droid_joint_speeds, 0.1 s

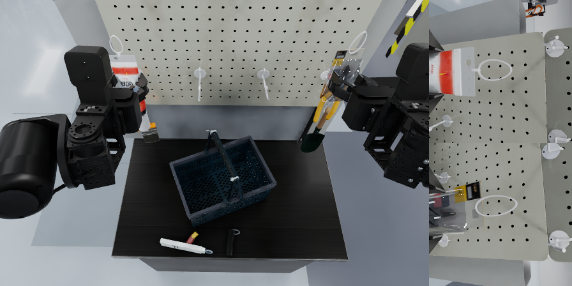R joints -26 -56 5 -127 -98 47 -53, 543 -274 549, 95 6 -31, 7 -100 1, 45. L joints -70 57 -65 -128 102 20 72, 551 159 547, 95 -2 -30, -2 -100 0, 47. Camera 155 -6 950, 52 -1 -86, -2 -100 0

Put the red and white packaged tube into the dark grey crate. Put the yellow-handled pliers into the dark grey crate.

[0.13, 0.12, 0.17, -0.03, 0.23, -0.05, 0.22, 1.00, 0.13, -0.17, -0.14, -0.01, -0.09, -0.04, 0.13, 0.97]
